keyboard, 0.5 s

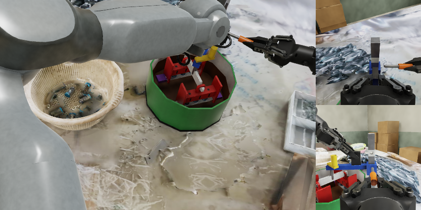R 340 693 706, -89 21 41, 42 0 91, 16. L 236 663 698, 31 66 68, 91 0 -41, 14. Camera 851, 12 82 56, 99 -14 0

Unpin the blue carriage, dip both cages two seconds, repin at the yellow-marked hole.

R> f7 x16 L> f13 x14
